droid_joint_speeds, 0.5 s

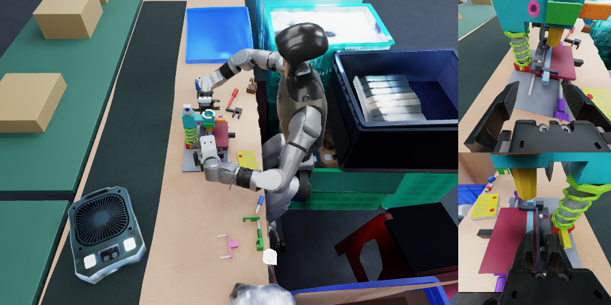R joints -70 -51 97 42 73 -28 61, 308 -81 66, 3 86 -51, 100 -4 0, 14. L joints -46 54 -43 11 -39 9 -55, 305 53 87, 15 -86 -49, -99 -17 -1, 69. Camera 260 737 948, -3 -61 -79, -100 5 0

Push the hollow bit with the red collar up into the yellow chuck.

[0.00, -0.07, -0.02, 0.01, 0.03, -0.01, 0.08, 0.82, 0.00, 0.00, 0.00, 0.00, 0.00, 0.00, 0.00, 0.15]
